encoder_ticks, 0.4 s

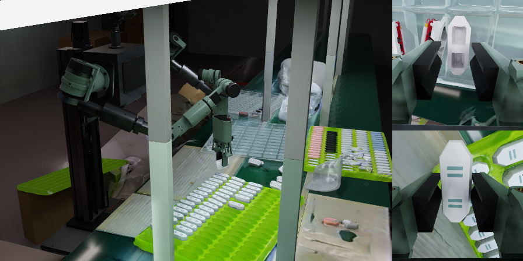R joints 161 -98 -107 -62 28 123 -10, 466 -62 93, 1 1 -100, 82 -58 0, 25. L joints 47 70 -45 -122 -58 131 -90, 321 382 53, -2 24 -97, 7 -97 -24, 26. Camera 938 -1677 846, -32 88 -34, 94 34 0
3876,936,832,1339,2365,3452,1939,25,2588,2840,1541,664,1390,3537,1024,26

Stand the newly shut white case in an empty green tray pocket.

3803,1044,963,1265,2279,3500,2075,21,2588,2840,1541,664,1390,3537,1024,27
